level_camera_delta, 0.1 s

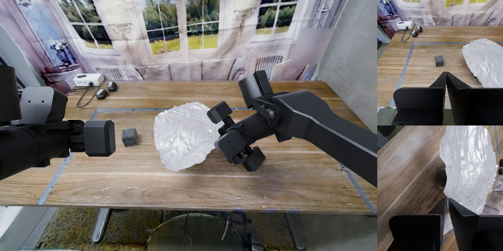R 90 403 314, -42 84 35, -57 -54 62, 4. L -228 275 246, 0 62 78, 100 1 -1, 0. Camera 572, -1 73 69, 100 1 0

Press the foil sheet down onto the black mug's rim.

R500499500501500500496 L502500503500501501500
